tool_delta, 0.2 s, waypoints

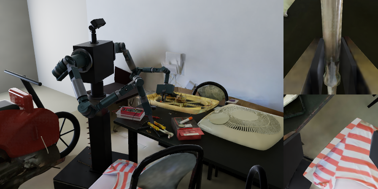R 60 708 1480, 32 95 3, 10 0 -100, 59. L 191 832 2095, -17 80 -58, -89 13 43, 13. Camera 897, 0 34 94, 100 0 0

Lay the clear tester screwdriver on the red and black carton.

R500500500500500500499 L538483488503500501487
